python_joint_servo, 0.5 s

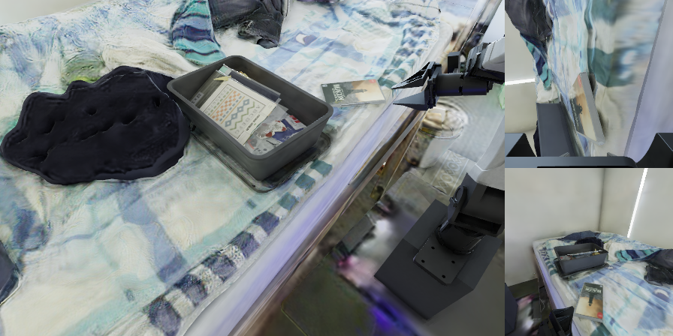R joints -66 120 70 -17 -63 26, 300 -272 93, 88 21 -42, -41 -9 -91, 43. Camera 63 497 612, 47 -45 -76, -69 -73 0
arm.servo_j([-1.143, 2.088, 1.222, -0.299, -1.100, 0.453])
arm.gripper.move(0.043)

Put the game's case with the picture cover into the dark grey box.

arm.servo_j([-1.160, 2.151, 1.148, -0.171, -1.180, 0.444])
arm.gripper.move(0.044)
